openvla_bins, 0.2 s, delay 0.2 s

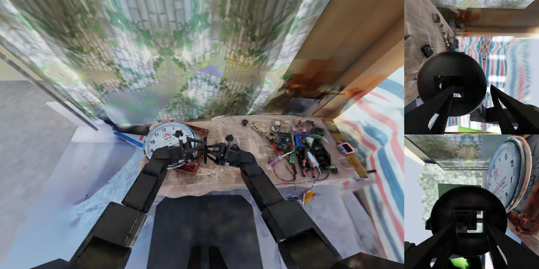R 20 73 565, -97 -22 13, 0 51 86, 54. L 6 53 531, 97 -22 14, 1 -53 -85, 68. Base. Camera 700, 1 -51 -86

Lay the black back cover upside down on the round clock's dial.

128 128 128 128 128 128 106 129 128 128 129 128 129 175 128 128 128
